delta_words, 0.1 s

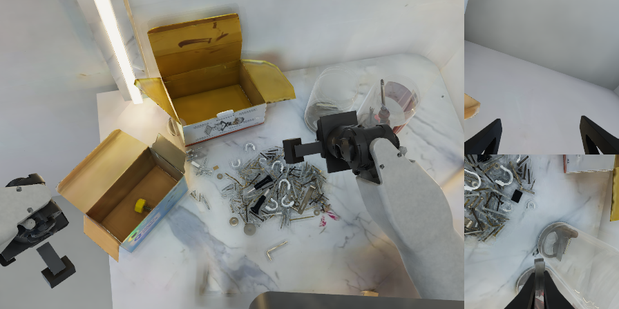R 185 813 346, -11 90 43, -16 -44 88, 7. L -356 771 151, -42 91 0, -70 -32 -64, 69. Camera 966, 0 93 36, 100 0 0

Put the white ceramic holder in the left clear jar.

R right 8 up 20 away 19 tipaway 3 cw 10 tipright 1 close 5 L open 1
